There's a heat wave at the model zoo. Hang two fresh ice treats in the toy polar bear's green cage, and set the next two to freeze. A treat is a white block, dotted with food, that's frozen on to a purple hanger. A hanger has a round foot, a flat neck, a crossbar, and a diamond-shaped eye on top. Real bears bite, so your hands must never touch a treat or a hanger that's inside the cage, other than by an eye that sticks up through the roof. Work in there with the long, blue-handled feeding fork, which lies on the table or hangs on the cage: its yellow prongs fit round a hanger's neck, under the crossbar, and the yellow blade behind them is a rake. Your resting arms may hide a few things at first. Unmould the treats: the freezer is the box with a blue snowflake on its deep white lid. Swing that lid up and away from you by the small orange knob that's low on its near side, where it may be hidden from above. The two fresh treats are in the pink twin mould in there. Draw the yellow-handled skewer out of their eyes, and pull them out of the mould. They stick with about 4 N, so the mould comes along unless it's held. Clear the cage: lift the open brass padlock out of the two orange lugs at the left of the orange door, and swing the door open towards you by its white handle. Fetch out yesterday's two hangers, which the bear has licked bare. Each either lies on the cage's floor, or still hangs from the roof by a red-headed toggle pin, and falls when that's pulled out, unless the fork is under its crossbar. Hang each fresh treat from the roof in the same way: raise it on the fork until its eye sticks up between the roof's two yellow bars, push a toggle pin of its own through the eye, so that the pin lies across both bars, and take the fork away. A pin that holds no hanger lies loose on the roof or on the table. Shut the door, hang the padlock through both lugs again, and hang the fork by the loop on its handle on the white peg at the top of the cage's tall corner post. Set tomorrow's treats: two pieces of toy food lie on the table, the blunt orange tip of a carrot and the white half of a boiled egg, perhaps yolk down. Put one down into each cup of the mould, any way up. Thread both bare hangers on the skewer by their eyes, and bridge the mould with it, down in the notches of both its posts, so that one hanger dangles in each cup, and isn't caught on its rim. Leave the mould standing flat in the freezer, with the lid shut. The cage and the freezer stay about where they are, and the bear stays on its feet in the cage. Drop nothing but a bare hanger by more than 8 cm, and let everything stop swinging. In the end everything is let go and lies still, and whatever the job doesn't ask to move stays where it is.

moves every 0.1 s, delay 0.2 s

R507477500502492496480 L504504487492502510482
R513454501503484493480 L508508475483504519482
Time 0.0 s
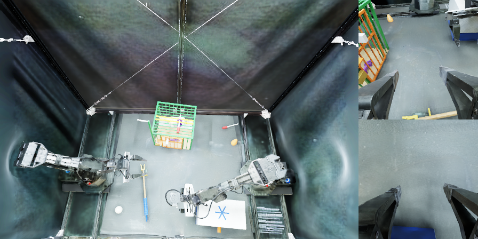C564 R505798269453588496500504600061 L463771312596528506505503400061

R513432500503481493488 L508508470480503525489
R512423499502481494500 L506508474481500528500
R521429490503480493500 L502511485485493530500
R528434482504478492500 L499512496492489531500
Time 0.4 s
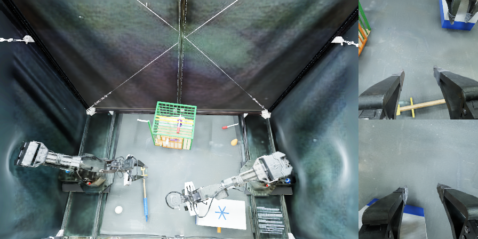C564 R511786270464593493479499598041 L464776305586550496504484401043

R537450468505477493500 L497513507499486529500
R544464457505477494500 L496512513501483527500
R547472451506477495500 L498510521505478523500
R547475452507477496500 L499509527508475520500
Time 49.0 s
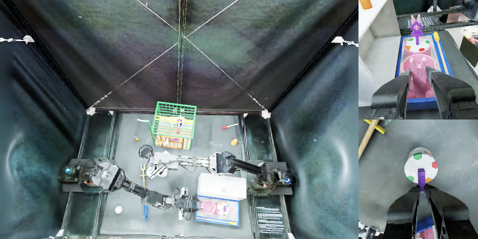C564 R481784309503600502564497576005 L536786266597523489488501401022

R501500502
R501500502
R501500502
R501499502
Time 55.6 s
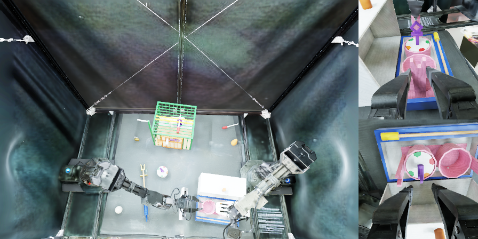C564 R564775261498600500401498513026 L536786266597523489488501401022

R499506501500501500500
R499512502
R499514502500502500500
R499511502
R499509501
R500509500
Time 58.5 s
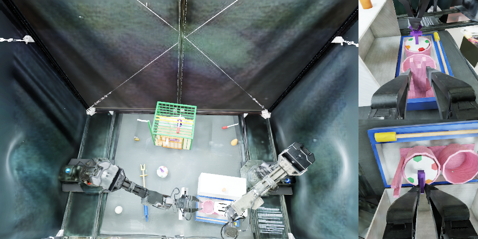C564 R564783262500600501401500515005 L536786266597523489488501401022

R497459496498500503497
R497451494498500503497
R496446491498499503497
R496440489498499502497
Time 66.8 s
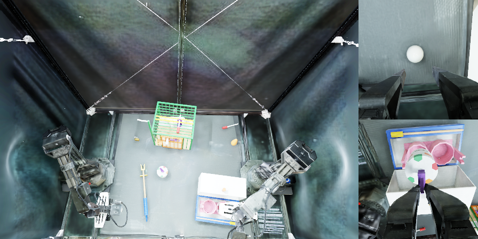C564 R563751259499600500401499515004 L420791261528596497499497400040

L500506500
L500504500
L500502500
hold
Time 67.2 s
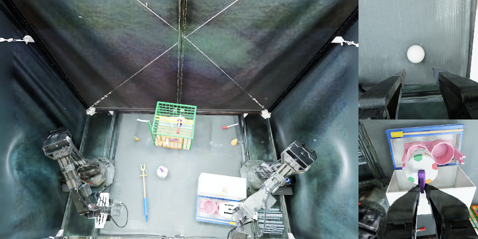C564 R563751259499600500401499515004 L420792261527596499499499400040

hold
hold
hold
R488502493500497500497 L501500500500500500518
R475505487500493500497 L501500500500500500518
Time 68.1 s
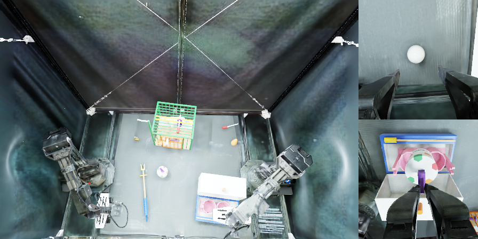C564 R556753254499600500400499507004 L420793261527596499499500400057

R464506483499492500497 L502522506
R474504488499494501497 L501519509
R473503489499494501497 L501518508
R468504487500493501497 L502520508
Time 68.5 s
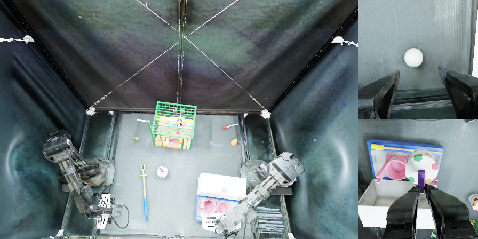C564 R545755249499600500400499498004 L421797260528596498498498400057

R463505485500492500497 L502522508
R474503490500494500497 L501516508
R476505505499493501497 L501516507
R474507518499490501497 L501518507
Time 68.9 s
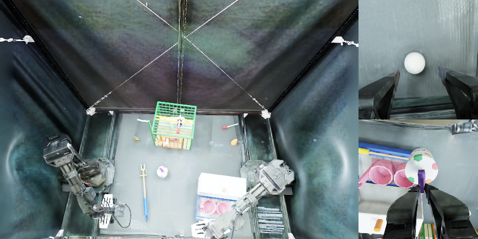C564 R534758243499600500401499489004 L422802260528596498498498400057

R469510526499490501497 L501521507
R473510532499491501497 L500515507
R479510534499491501497 L499508507
R484510536500492500497 L498505508
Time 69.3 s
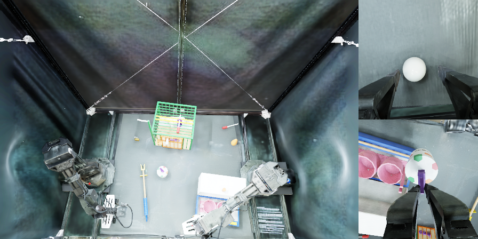C564 R525762249499600500403499476004 L423807260528596498498498400057

R492507526500495500497 L498504509
R492508527500495500497 L498504509
R491510530500492500497 L498503508
R488510536500492500497 L498502506
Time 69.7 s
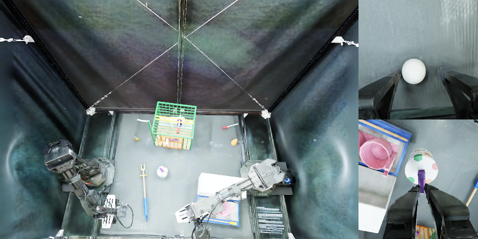C564 R519766260499600499405498468004 L423808260528596498498499400057

R492507529500495500497 L498501504
R492508528500495499497 L499500502
R491511530500493499497
R489514536500492499497
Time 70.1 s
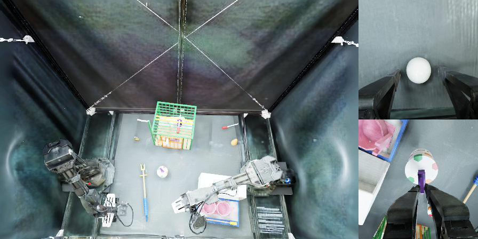C564 R514769270498600499409498459004 L422809262527596499498500400057

R492510529500495499497
R492509528500495499497
R491510529500493499497
R488512535499492500497
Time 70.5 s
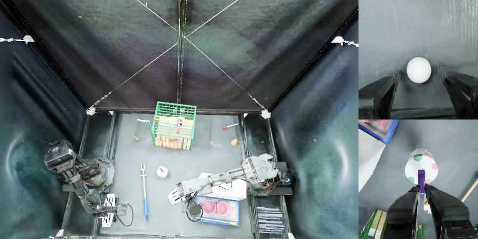C564 R509773280498600499413498451004 L422809262527596499498500400057

R491507529499495500497
R491507526500496500497
R492509522500495500497
R491508521500495501497
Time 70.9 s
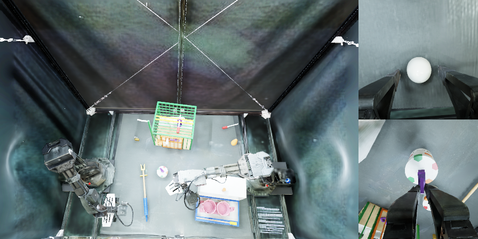C564 R506777291500600498417499444004 L422809262527596499498500400057

R492506521500496501497
R494502515
R497503508
R499505503
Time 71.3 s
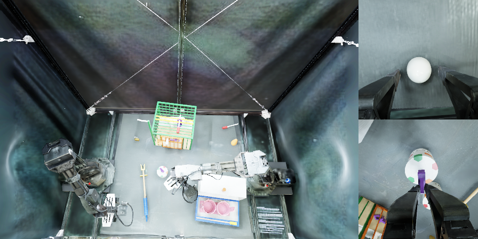C564 R503781297500600498421499439004 L422809262527596499498500400057

R499506502
R502508502
R504508502
R504508503
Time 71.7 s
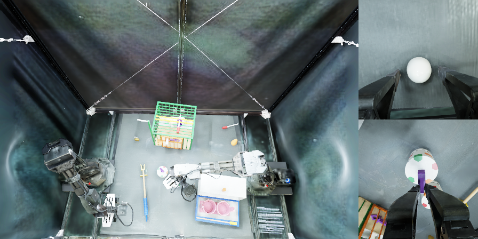C564 R501783298499600498421498438004 L422809262527596499498500400057

R504508503
R504505503
R504503503
R504502502
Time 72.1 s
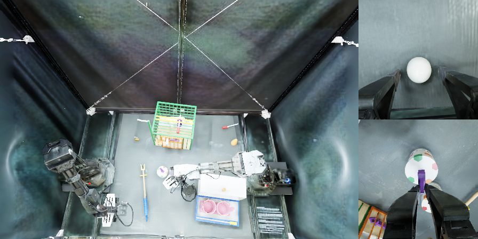C564 R501786298499600498421498438004 L422809262527596499498500400057

R504502502
R504502502
R504502502
R504502502
R504501502
R504501502
R504501502
R504501502
R504501502
R504501502
R504501502
R504501502
R503501502
R503501502
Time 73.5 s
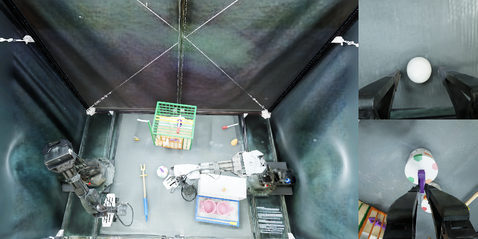C564 R501786298498600498422497438004 L422809262527596499498500400057

R502501502
R502501502
R501501502
R501501502
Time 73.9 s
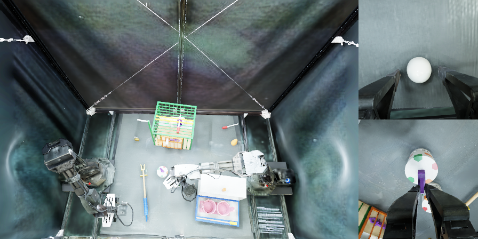C564 R501786299498600498422497438004 L422809262527596499498500400057

R501501501500499500540 L500500500500501500495
R501501501500499500540 L500500500500501500495
R498498500500500501540 L500500499500501500493
R497497498500499501525 L500500500500500500493
R497497497500499501511 L500500500500500500493
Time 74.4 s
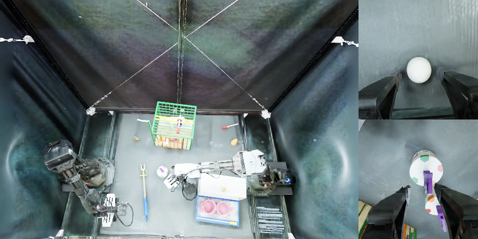C564 R503787300500600498421499438040 L422809262527596499498500400052

R497497497 L500500500500500500493
R497497498 L501500500500500500493
R497498498 L500500500500500500493
R498498498 L500500500500500500493
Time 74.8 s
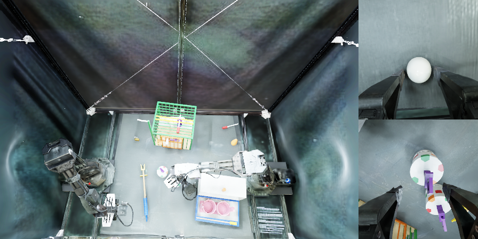C564 R503787300500600498421499438057 L422809262527596499498500400042

R499499498 L500500499500500500493
R499500498 L500500500500501500493
L500500500500501500495
L500501500500500500495
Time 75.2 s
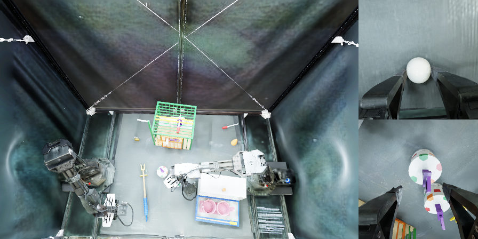C564 R502787300499600498422498438057 L422809262527596499498500400037

L500500500500500500506
hold
R501485500
R502470501
R502459501500499500500
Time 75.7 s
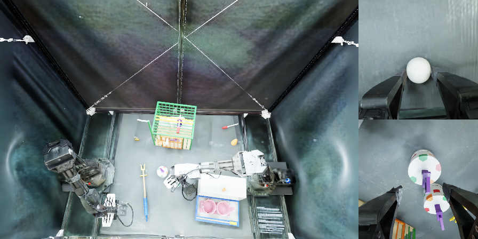C564 R502786299500600498422498438057 L422809262527596499498500400037

R501465501
R506464505
R511461508500502502500
R513458510500503502500
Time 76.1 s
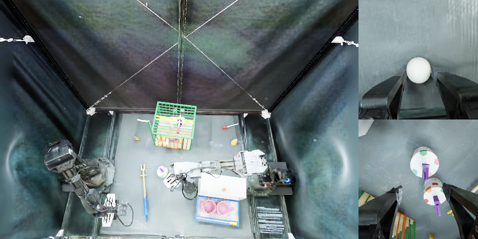C564 R503778299502600498422500437057 L422809262527596499498500400037

R521473517500504502500
R529489524500505502500
R535499528500506501500
R526501520500504500500
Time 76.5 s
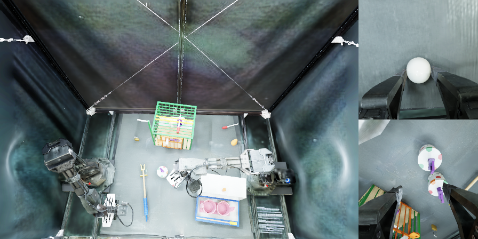C564 R508768302500600498421499438057 L422809262527596499498500400037

R526505519500504500500 L500492499
R531508520500504500500 L500484499
R536510524500504500500 L500478498
R527507520500504500500 L502482495
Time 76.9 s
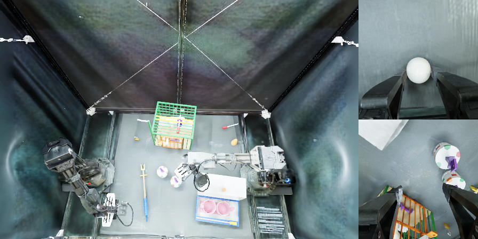C564 R517769309499600498419498442057 L422808263526596500498501400037

R527508519499505500500 L502481494
R531511520499506499500 L502478494
R536512524500507499500 L503474494
R527510518500505499500 L502480494
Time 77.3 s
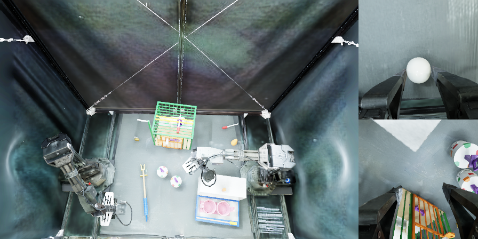C564 R526771315499600498417498445057 L422802263526597501498501400037

R528510518500506499500 L502489494
R532512520500508499500 L502494493
R537514524499510499500 L503496494
R528511517499507499500 L503496493
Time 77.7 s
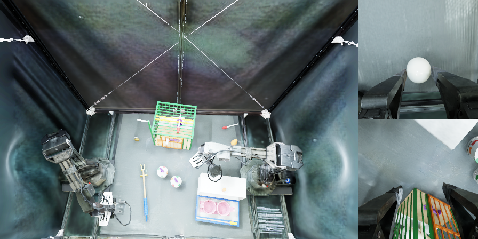C564 R535774322498600498413498451057 L422798264526597501499501400037

R528511516499509499500 L503496493
R532513518499511499500 L502497496
R537515522500514498500 L501498497
R528513517500511498500
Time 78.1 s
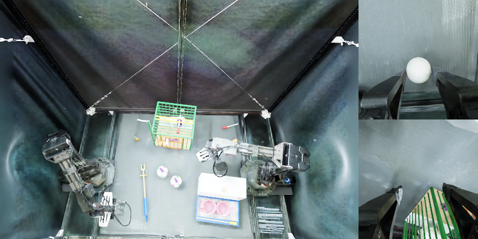C564 R544776328497600498409497459057 L422797263527596500498500400037

R528513515499511498500
R532514517499513498500
R537516521499516498500
R539516522499518499500
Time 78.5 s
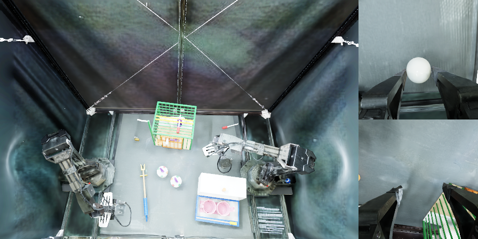C564 R554779335497600499404497471058 L423797262527596499498500400037

R539516521499518499500
R535515518499517498500
R535516518498518498500
R536517518498520498500
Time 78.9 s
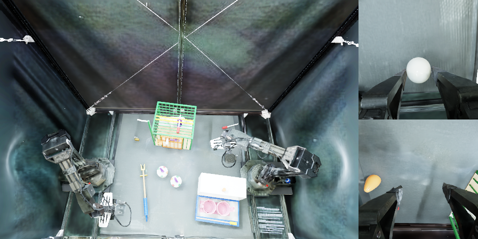C564 R565783343497600500401497490058 L423796262527596499498500400037

R530514514498516498500
R531514514498517499500
R533515515498520499500
R526513511498516499500
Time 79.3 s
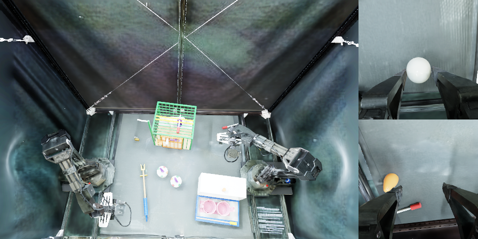C564 R575786350497600500401497510058 L423796262527596500498500400037

R524512509498515498500
R523513508498515498500
R525514508497516498500
R518512504497511498500
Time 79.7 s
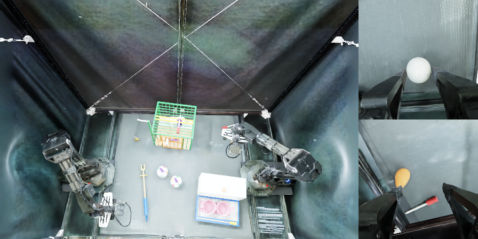C564 R582788355496600501404496527058 L423796262527596500498500400037

R516511502497509499500
R515511501497508499500
R516511502497509498500
R514511500497508498500
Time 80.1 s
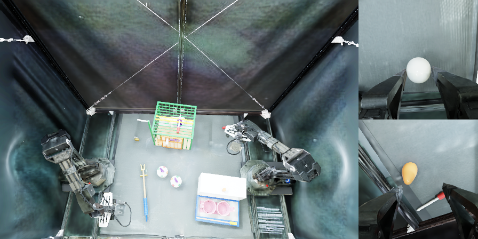C564 R587790358496600502408496539058 L423796262527596500498500400037

R512511499497507498500
R512510499497507499500
R512510500497507499500
R512511499497507499500
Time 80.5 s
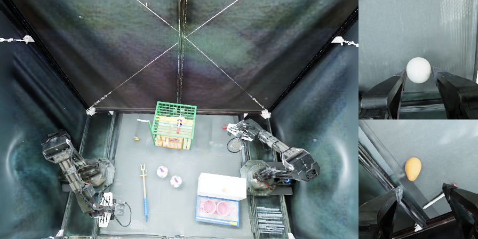C564 R590791360497600502411496546058 L423796262527596500498500400037

R509509498497505499500
R507509495497503498500
R505508495497502499500
R505508495497502499500
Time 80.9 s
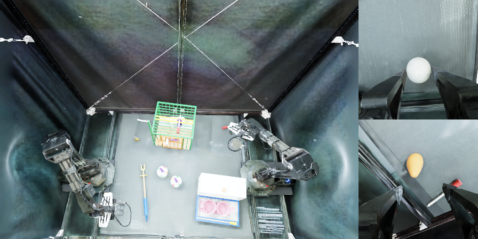C564 R592791362497600503413496550058 L423796262527596500498500400037

R504508494496502499500
R505508494497502498500
R504506496
R502503498
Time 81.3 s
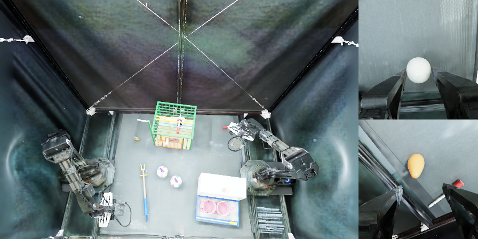C564 R593792361497600501414497551058 L423796262527596500498500400037

R501502499
hold
hold
hold
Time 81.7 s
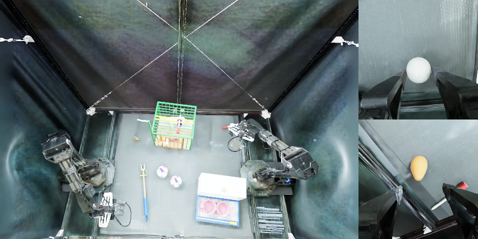C564 R594793361498600500414498551058 L423796262527596500498500400037

hold
R503508498 L512497507500501500500
R506515497 L525495515500503501500
R508520496 L535492520499502500500
R505514498 L525493513
R502514499 L525493512498500500500
R501516499 L528491514499502500500
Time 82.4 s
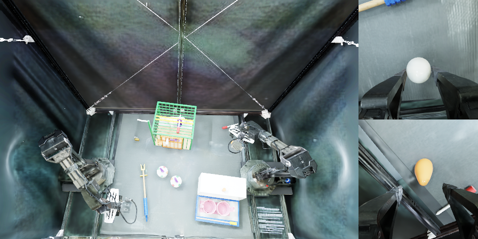C564 R595798360498600500415498552058 L430795267526596500493501400037

R501518498 L536490519499501500500
R501512498 L525494514
R501512499 L525494513498502500500
R500514499 L529492514498505500500
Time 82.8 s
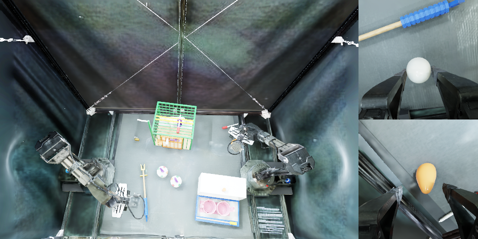C564 R596804359498600500415498553058 L440793273526596499489502401037

R500517499499498500500 L536490519498504499500
R500512499 L525493513
R500506499 L525493512499502500500
L530492513499505500500
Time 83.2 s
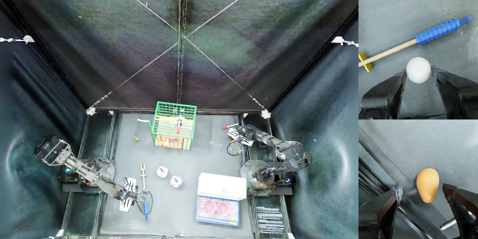C564 R596808359498600500415499552058 L449791279526597497482502402037

L536490519499505500500
L526493514
L525492513498503499500
L529491515498507499500
